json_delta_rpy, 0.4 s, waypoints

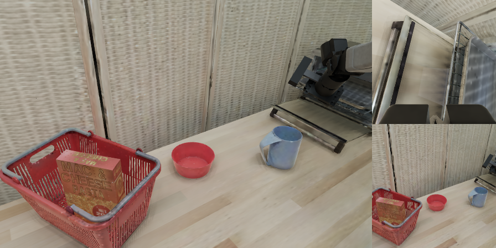R 410 -356 102, 50 -49 -71, 16 -76 63, 0. Camera 4 465 497, 72 -47 -51, -55 -84 1

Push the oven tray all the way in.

{"arm": {"position": {"x": -1.0, "y": -69.9, "z": -0.1}, "rotation": {"roll": -1.7, "pitch": -2.8, "yaw": -4.6}}}
